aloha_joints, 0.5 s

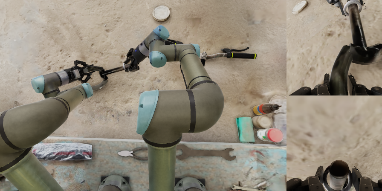R joints 92 -35 78 -114 -49 256, 649 153 60, -28 64 -71, -96 -23 17, 49. L joints 110 -37 103 -178 -133 -85, 636 360 64, 49 -55 -68, -87 -26 -42, 32. Camera 304 -3 1027, 18 6 -98, 1 -100 -5
[1.927, -0.645, 1.799, -3.113, -2.325, -1.478, 0.37, 1.602, -0.606, 1.361, -1.987, -0.864, 4.462, 0.56]

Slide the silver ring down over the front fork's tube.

[1.927, -0.645, 1.799, -3.113, -2.325, -1.478, 0.00, 1.646, -0.598, 1.366, -2.035, -0.850, 4.517, 0.11]
